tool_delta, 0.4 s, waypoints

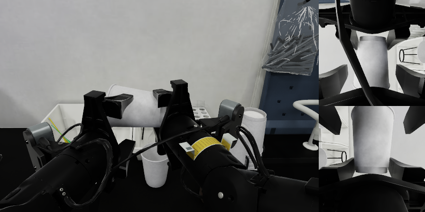R 3 188 363, -40 1 92, 0 -100 1, 66. L -54 187 312, 37 0 93, 0 100 0, 85. Camera 488, 1 44 90, 100 -2 0

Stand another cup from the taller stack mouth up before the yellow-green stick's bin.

R500502499500500500498 L501500558500499500501
